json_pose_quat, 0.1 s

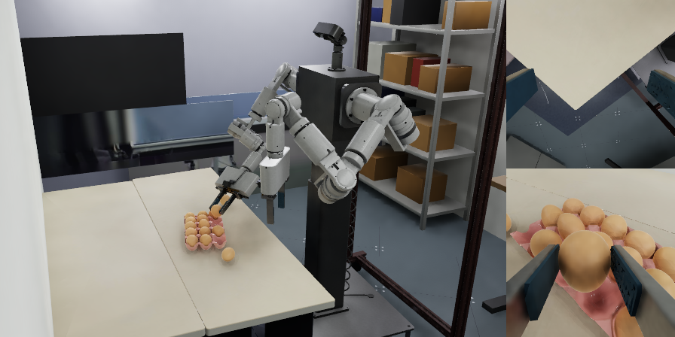R 491 41 94, 73 44 -53, 52 -85 0, 42. L 418 420 237, -4 -4 -100, -65 -76 6, 94. Camera 954 1672 870, -33 -88 -34, -94 35 0
{"right": {"position": [0.491, 0.041, 0.094], "rotation": [0.129, -0.841, -0.236, -0.469], "gripper": 0.042}, "left": {"position": [0.418, 0.420, 0.237], "rotation": [0.024, 0.937, -0.347, -0.014], "gripper": 0.094}}

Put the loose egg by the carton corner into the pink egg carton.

{"right": {"position": [0.499, 0.062, 0.092], "rotation": [0.151, -0.816, -0.243, -0.502], "gripper": 0.039}}
